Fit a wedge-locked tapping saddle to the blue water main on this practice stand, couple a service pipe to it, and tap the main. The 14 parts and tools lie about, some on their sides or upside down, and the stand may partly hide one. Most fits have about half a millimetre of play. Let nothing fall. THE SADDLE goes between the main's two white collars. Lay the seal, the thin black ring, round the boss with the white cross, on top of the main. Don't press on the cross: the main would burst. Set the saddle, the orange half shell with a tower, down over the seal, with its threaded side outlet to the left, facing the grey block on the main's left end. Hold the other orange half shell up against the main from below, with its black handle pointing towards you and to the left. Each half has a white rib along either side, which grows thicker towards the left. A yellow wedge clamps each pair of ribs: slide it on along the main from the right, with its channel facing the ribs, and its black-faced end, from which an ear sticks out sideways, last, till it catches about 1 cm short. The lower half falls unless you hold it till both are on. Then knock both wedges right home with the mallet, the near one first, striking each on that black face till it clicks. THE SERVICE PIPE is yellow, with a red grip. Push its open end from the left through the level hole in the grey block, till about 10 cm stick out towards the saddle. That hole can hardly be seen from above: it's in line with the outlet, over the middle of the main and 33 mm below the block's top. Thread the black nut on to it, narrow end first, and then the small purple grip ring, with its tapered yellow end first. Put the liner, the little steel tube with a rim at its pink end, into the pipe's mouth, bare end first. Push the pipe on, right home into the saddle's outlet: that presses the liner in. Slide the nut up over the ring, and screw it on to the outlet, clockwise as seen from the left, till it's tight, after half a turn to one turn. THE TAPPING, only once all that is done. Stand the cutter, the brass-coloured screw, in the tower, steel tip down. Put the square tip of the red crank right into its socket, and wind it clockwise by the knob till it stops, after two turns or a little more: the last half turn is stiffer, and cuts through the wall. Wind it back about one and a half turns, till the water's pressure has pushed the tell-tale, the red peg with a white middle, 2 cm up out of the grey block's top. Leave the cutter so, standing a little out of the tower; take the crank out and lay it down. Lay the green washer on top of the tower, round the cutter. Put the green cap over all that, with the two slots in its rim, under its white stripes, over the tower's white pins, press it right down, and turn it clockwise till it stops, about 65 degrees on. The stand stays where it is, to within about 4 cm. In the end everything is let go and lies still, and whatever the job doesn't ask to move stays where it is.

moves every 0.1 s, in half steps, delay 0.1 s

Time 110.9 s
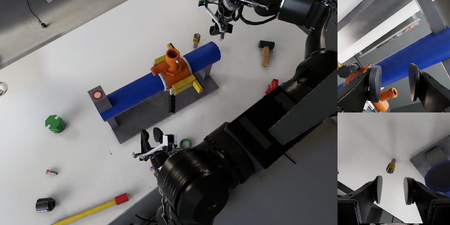C569 R547677401472592526492524403041e601616360 L478683304458523588416453472038e503651211

R619570481510442493500e577504453 L391466429505470469500
R618572478509442492500 L388468430504468468500e475450464
R617568477504442488500 L391468432505470469500e478454469
R618564475501444486500 L395472433505470469500
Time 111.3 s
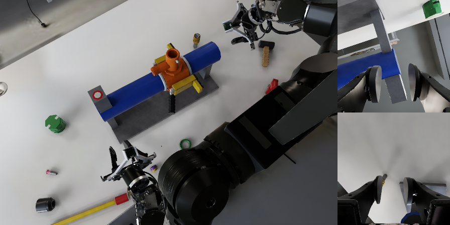C569 R565688399463591520536534413041e613615353 L455677290444531577417477449038e498642204

R608558478497444483500 L412480440504474471500
R600552482495446479500 L425484450505478474500
R587542487493446480500 L449492465503484480500
R577534490490446480500 L463494473501488486500
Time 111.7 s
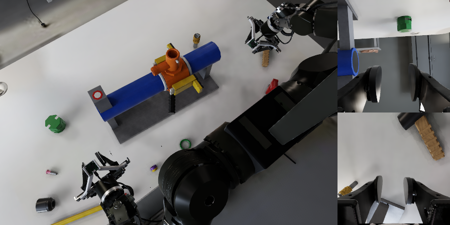C569 R586699394471596504573525436041e615615351 L440674280439539569424496435038e494637201

R561524495490446480500e484524505 L485498487501496488500
R551518495490448480500e481528506 L495502494
R536516492489458484500 L501504498
R537518483486464482500
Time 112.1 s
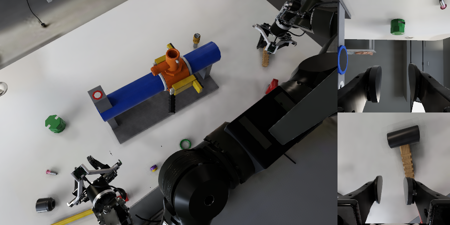C569 R597702393486598489593510465041e613617353 L438674279440542568425500434038e493635200

R527512487491470486500
R518504496493476490500
R510502497495486494500e497514498
Re501512496
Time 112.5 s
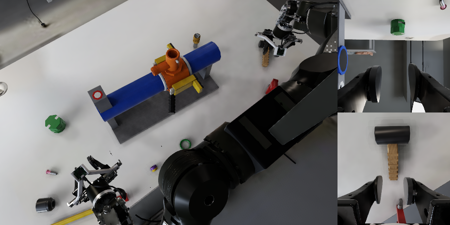C569 R603703392498598482598499483041e611618354 L438674279440542568425500434038e493635200

R491504498
R500508490
R499506494
R499504494
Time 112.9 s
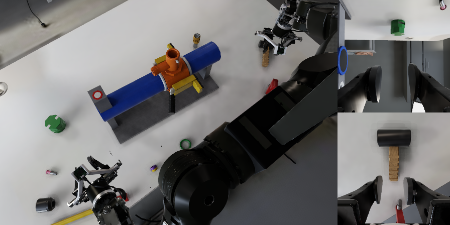C569 R602703392496598483598501482041e611619354 L438674278440542568425500434038e493635200

R498502496
hold
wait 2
R501516496
R500532490498502499500
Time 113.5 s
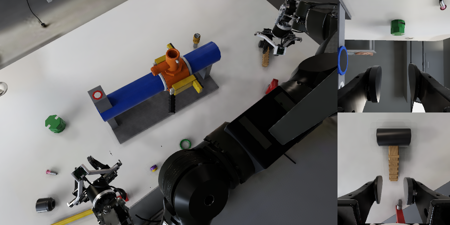C569 R602704392497598482598500482041e610621354 L438674278440542568425500434038e493635200

R497546488
R495552486
R496544489e483542490
R494536491e486536489
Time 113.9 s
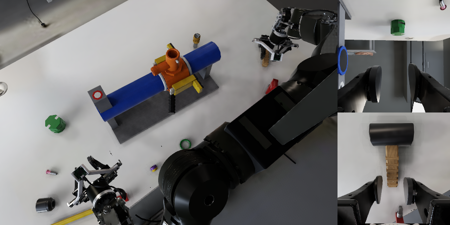C569 R602711390498598482598499481041e607625353 L438674278440542568425500434038e493635200

R492522494
R496510495
R498500503502498501467
R498500503502498501467
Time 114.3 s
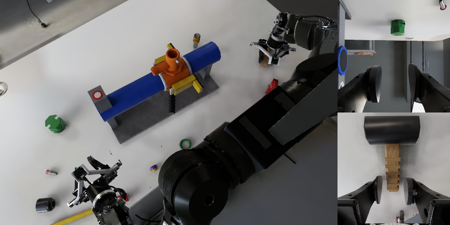C569 R601715389497598481598499481027e605629352 L438674278440542568425500434038e493635200

R498500503502500501481
R499500502502500501487
R499500502502500501487
R502500501500500500487
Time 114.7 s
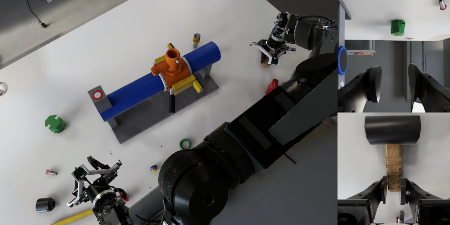C569 R601715389497598481598500481022e606629352 L438674278440542568425500434038e493635200

hold
R498474503502498501490
R498448503502496501490
R479428482495502514490
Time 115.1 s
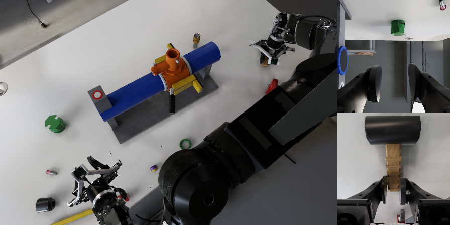C569 R599712388496598480599501484022e609626352 L438674278440542568425500434038e493635200

R460422460488510523490
R431444432480514537490
R418470412472516544490
R409480401468514546490
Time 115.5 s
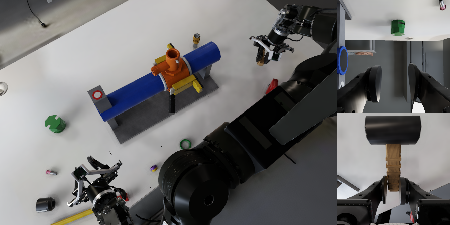C569 R587701379474593472595519475022e616619349 L438674278440542568425500434038e493635200

R402478400468514546490
R399474401467514548490
R399472401466514549490
R398472400466514549490
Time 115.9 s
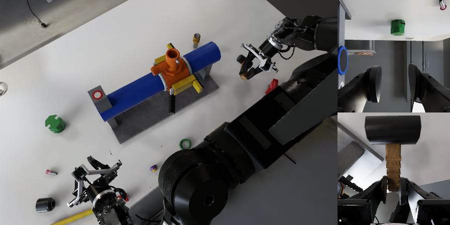C569 R566695360442570459581543459022e619621345 L438674278440542568425500434038e493635200

R394472397464516548490
R393470396463518550490
R393468399465520551490
R395460400464524553490
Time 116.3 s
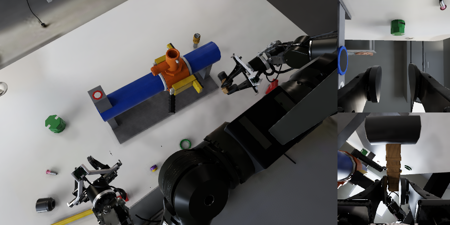C569 R545689342418536456557556440022e619628340 L438674278440542568425500434038e493635200

R395450400464526555490e484584434
R405436410466526557490e483582425
R413426419464530558490
R436414438468532556490
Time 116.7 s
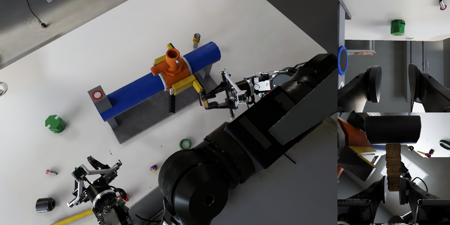C569 R523676324405489472517556419022e616643328 L438674278440542568425500434038e493635200

R450402453473534557490
R481398481477540555490
R503400500478542553490
R535416526480548547490
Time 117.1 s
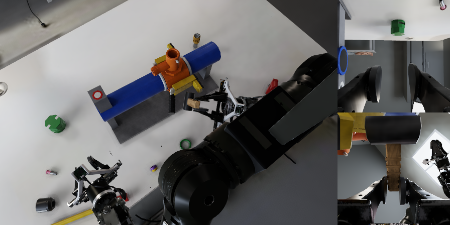C569 R518656321413451501475542413022e614651314 L438674278440542568425500434038e493635200

R558428546481552543490
R584456565481556536490
R600476574481558533490
R607502574481556529490e499496414
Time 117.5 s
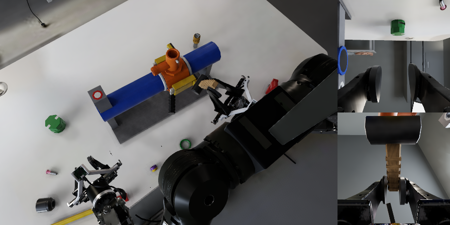C569 R534644334438431538435519427022e615652301 L438674278440542568425500434038e493635200

R609516571481554526490e487502413
R574536562483542520490
R534548548489526514490
R499542534497512510490
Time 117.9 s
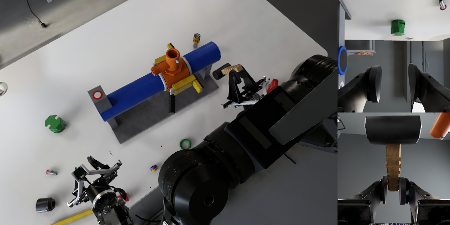C569 R550651346461431561415501447022e612653291 L438674278440542568425500434038e493635200

R483528523502504507490e451530499
R484510511504500505490e468518496
R494500505
R499496502
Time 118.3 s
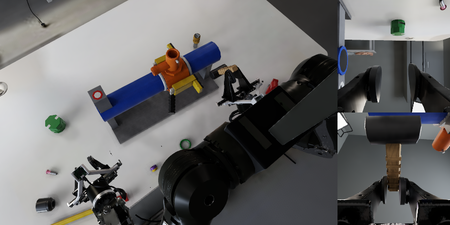C569 R548655349464430561414499448022e606657290 L438674278440542568425500434038e493635200

R499496502
R499496502
R498496499
hold
hold
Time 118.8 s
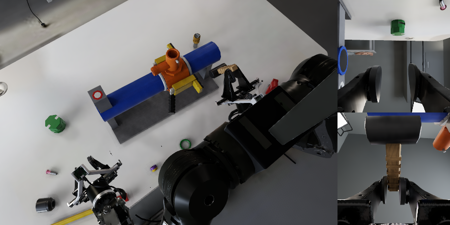C569 R548655349464429561414499448022e606657291 L438674278440542568425500434038e493635200

hold
R499508514500500497490
R501516528499502494490
R507512528
R513504517
R511502508499500502490e497500490
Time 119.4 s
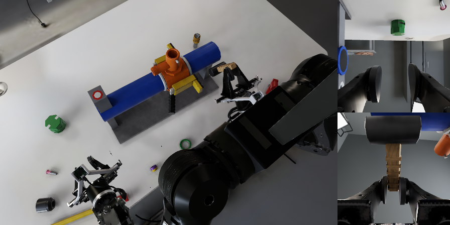C569 R548657353463430561414501449022e604658292 L438674278440542568425500434038e493635200

R509500504498498503490e493502485
R429502458
R349504411495498504490
R388500430496496505490
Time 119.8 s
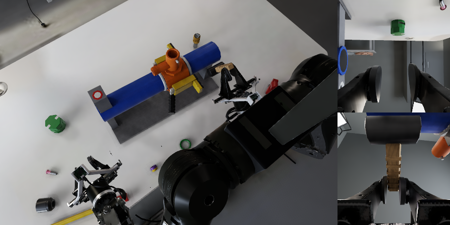C569 R536658346462430560415502448022e600660289 L438674278440542568425500434038e493635200

R466494482502502501490
R528496516504494495490
R568496540502496497490
R586500549
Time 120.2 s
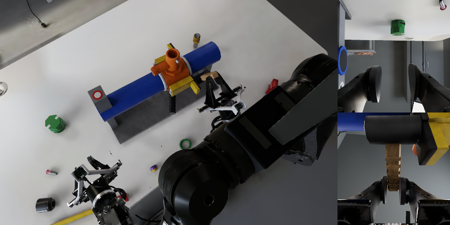C569 R537656347464429560414500448022e597661287 L438674278440542568425500434038e493635200

R581504545498500499490
R547504524
R518504509
R504504498
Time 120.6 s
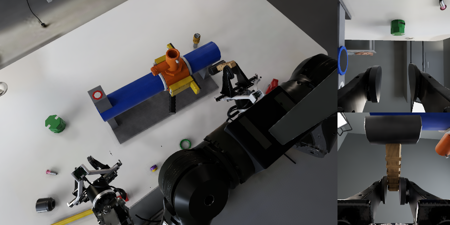C569 R547656353463429560414501448022e603659291 L438674278440542568425500434038e493635200

R502502497
hold
R501504498
hold
hold
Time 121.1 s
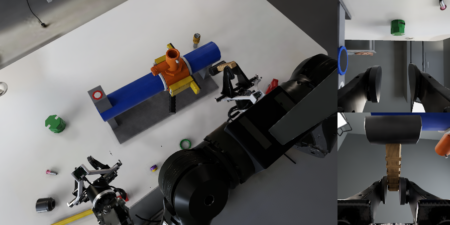C569 R548656353463429560414501448022e605658291 L438674278440542568425500434038e493635200

hold
R514508511495500494490
R529514521491500488490
R547520554479500477490
R554520582471498469490
R529500609465496467490
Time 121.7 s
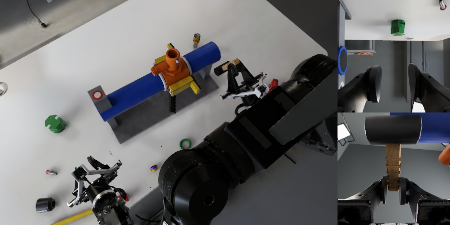C569 R553661360456442569415503448022e610655294 L438674278440542568425500434038e493635200

R500480624462496467490
R466456627463494473490
R449442626467496478490
R431438623467496478490e485488615
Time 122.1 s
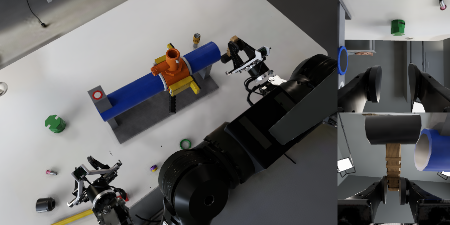C569 R551662386445484582416504445022e618648310 L438674278440542568425500434038e493635200

R423440622465498477490
R412444612462502477490
R400448602459502475490
R386454577456502475490
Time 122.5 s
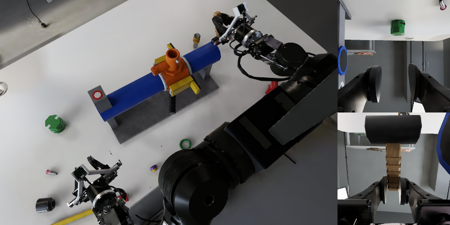C569 R537660405447524581417503445022e609645333 L438674278440542568425500434038e493635200

R381460567453504476490
R378466541449502475490
R381470524449502475490
R414486496464500481490
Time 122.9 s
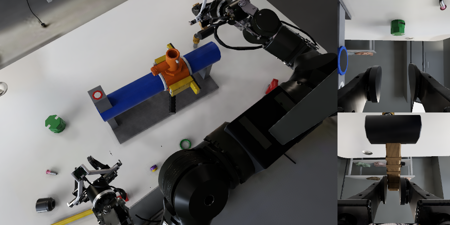C569 R521663412460564566415501448022e590641351 L438674278440542568425500434038e493635200

R445506474480498490490
R482530467489500494490
R500534473
R502518484e497524483
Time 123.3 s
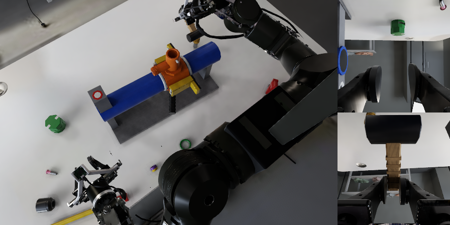C569 R515665407463571560414500448022e579639356 L438674278440542568425500434038e493635200

R499510492e494516488
R495502496
hold
hold
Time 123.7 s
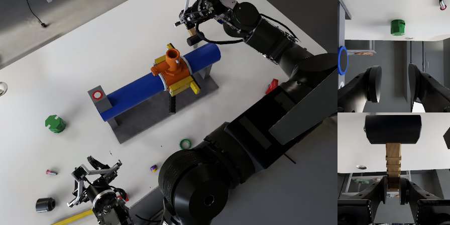C569 R515667406464571560414500448022e579641354 L438674278440542568425500434038e493635200

hold
R503504490500502500490
R510512480498506499490
R515514486
R520512500
R510504503
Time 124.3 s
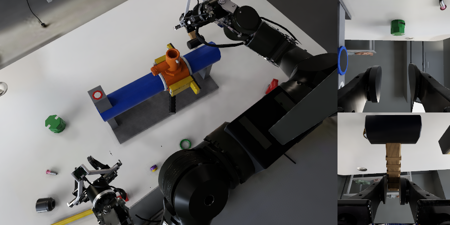C569 R516668404465572560414500450022e580643352 L438674278440542568425500434038e493635200

R504500501500498500490e494512491
R423498453497496500490e431522486
R343500406
R369500418496494505490
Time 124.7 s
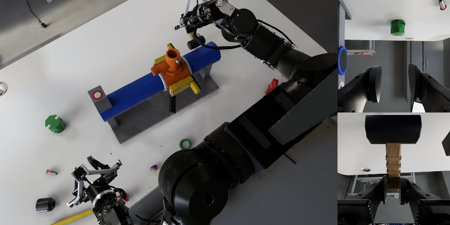C569 R507670398468573560412501452022e575645351 L438674278440542568425500434038e493635200

R455486477504498505490
R539492521496504505486e522510491
R575494543499502502486e548510493
R584502547499502502487
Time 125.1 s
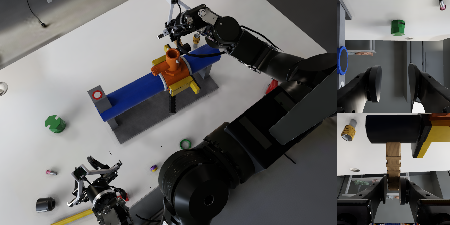C569 R506667398465571561413500450022e570646349 L438674278440542568425500434038e493635200

R581510542498500499487
R547504524500500497487
R522502511
R503500502
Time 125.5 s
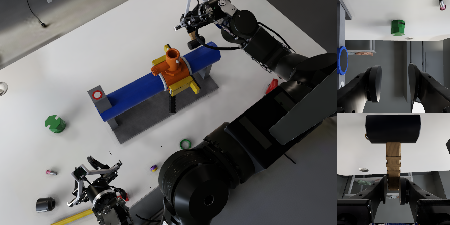C569 R517668404467572561413501451022e577646349 L438674278440542568425500434038e493635200

R500500500
hold
R517518510496506499490
R532536521491512498490
R561560535484524498490
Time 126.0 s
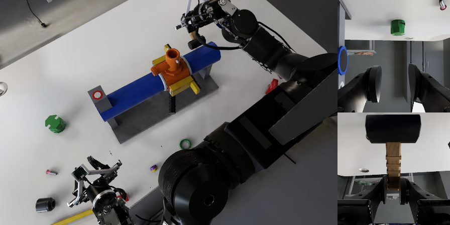C569 R518671406468573560412500453022e578646349 L438674278440542568425500434038e493635200

R581576542480532497490
R607578534476538495490
R617570517474538495490
R628562502469540495490
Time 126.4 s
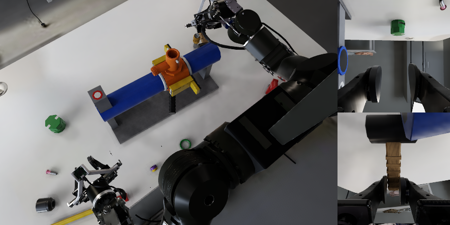C569 R535685411482583553403495475022e581647348 L438674278440542568425500434038e493635200

R636560491466542492490
R637556482465542494490
R637552477465542494490
R632548473463540493490
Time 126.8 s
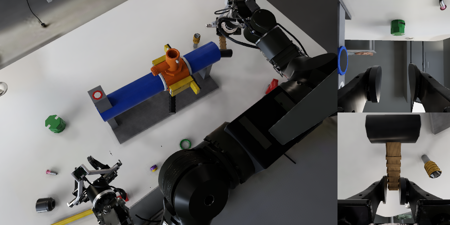C569 R560696408497594535400496503022e589646347 L439674278440542568425500434038e493635200

R626546471465538494490
R587550480475530497490
R552556484483520500490
R517552490492508501490
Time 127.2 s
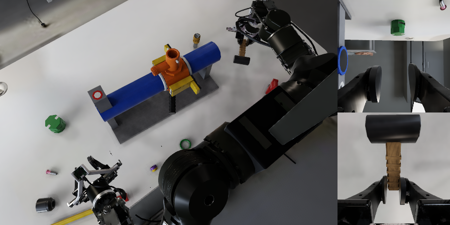C569 R581707403507599516403503524022e592645347 L439674278440542568425500434038e493635200

R495544496
R486530505
R488520509503500502490
R492508507
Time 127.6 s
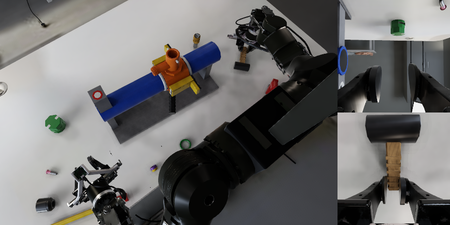C569 R581714402507599515403503524022e589646348 L439674278440542568425500434038e493635200

R493502502
R496498502
R496500502
R496498502
R496498502
R496498502
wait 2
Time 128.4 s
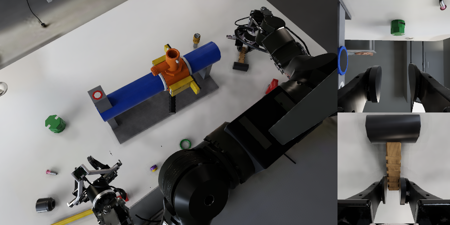C569 R580714403507599516403503524022e588646348 L438674278440542568425500434038e493635200

hold
hold
hold
R500500500500500500514
R500500500500500500514
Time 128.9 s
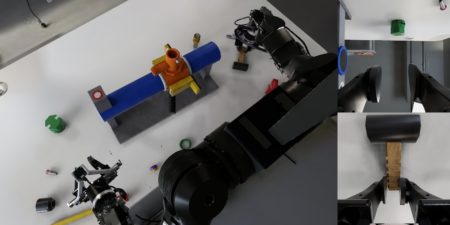C569 R580714403506599516403502524024e588646348 L439674278440542568425500434038e493635200

R500500500500500500511
hold
hold
hold
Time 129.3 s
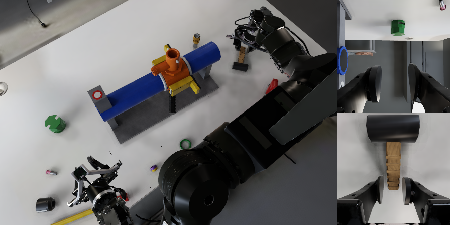C569 R580714403506599516403502524035e589646347 L439674278440542568425500434038e494636200

hold
R503478500503498500500 L505506496501492496500
R506454499 L510512493502486491500
R518430503514488498500 L515524486500472483500
R538420503521480498500 L515532476499460477500
R549432504530472500500 L513538472500452473500
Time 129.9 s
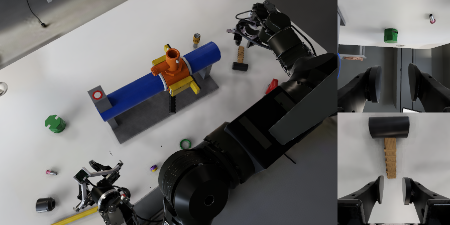C569 R578701404501597525401497517035e596645344 L440679274433550555438505421038e498639202

R560448507536466499500 L511542468500446470500
R558458508538462498500 L511542466500444470500e552560538
R557458510540462497500 L507540463500444473500e553564546
R552456511540462500500 L508542462503440472500
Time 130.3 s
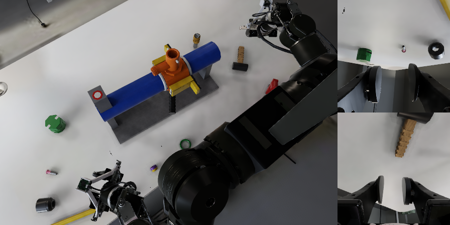C569 R586690409489586550401493489035e610643336 L443689264430567525475510404038e506648209

R547456510538462498500 L512544464501440471500
R540464507533468499500 L513546465500442470500e572584615
R532470507527472500500 L515546473501446471500
R522478504520480500500 L514538481501456476500
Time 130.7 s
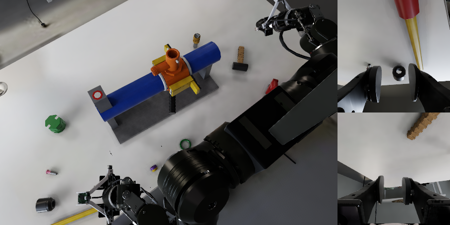C569 R591681413471569566407497462035e619640330 L446698255441581497514506401038e517661223

R518482503516486499500 L512532484500466480500e513534577
R508492499508490499500 L509522487499474484500
R507498498 L512518491499478487500
R506502499 L504506498499488494500e503510532
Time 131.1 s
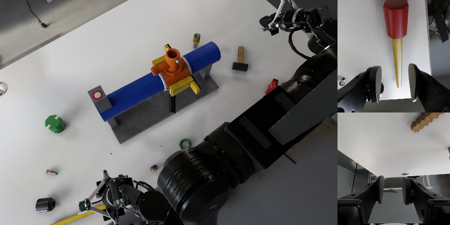C569 R592678413466564569410499456035e621638328 L448702251452586485531501405038e519666234

R504500501 L500502503e505506524
L500502507
L501502506
L501502506
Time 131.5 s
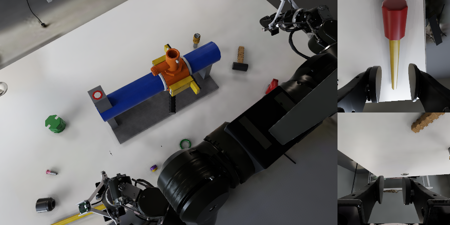C569 R592678413466564569410499456035e621638328 L448703250454587483535500406038e519667237

L499500504
L500500503
hold
hold
